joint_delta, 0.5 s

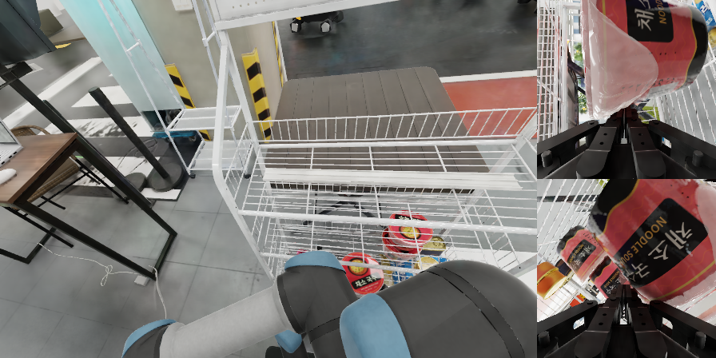R joints -150 -37 134 -93 132 52, 416 -145 547, 98 -21 -6, 18 63 75, 2. L joints -243 -12 120 -271 -59 -279, 470 -4 543, 83 -50 -26, -22 13 -97, 1. Camera 183 32 1400, 60 26 -75, 18 -97 -19

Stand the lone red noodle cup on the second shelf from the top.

R553463520527556515499 L454491556460537486499
